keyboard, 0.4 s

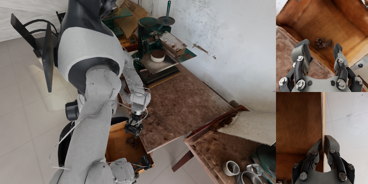R -21 897 128, 22 97 13, 39 4 -92, 4. L -36 798 328, -21 81 -55, -92 3 40, 55. Camera 822, 0 77 64, 100 0 0

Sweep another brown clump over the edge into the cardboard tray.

R> x4 L> d3 r26 w21 k2 q8 j1 z15
